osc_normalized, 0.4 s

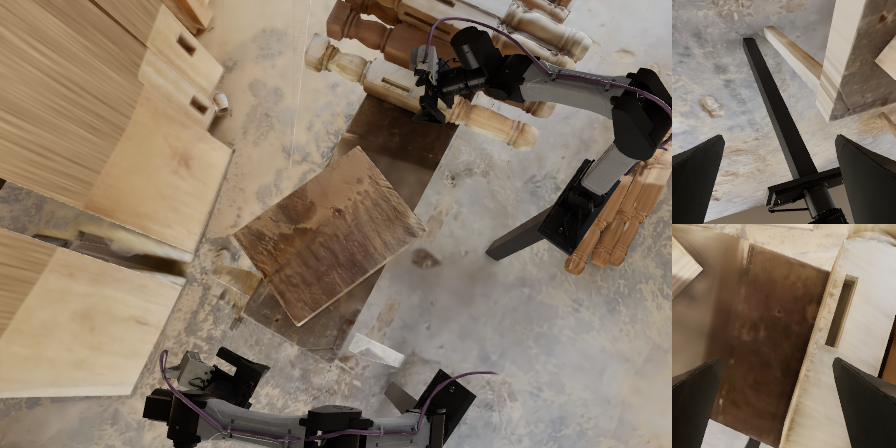R 440 -246 118, 66 43 -62, 50 -86 -6, 87. L 347 470 85, 3 -33 -94, 15 -93 34, 87. Camera 271 290 1239, 12 -17 -98, -80 -60 0

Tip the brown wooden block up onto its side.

[-0.034, 0.417, 0.023, 0.158, -0.154, 0.641, -1.00, 0.001, 0.002, -0.474, -0.003, 0.010, -0.009, -1.00]
